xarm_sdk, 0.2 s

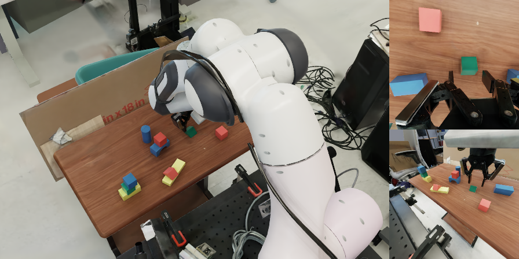R 590 -81 37, 3 0 -100, -22 98 -1, 55. Camera -125 345 1146, 50 -31 -81, -53 -85 0
arm.set_servo_cartesian([589.7, -81.3, 37.2, -179.7, 1.5, -167.4])
arm.set_gripper_position(527)

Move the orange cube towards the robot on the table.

arm.set_servo_cartesian([541.8, -127.3, 63.8, -179.6, 0.2, -170.9])
arm.set_gripper_position(573)
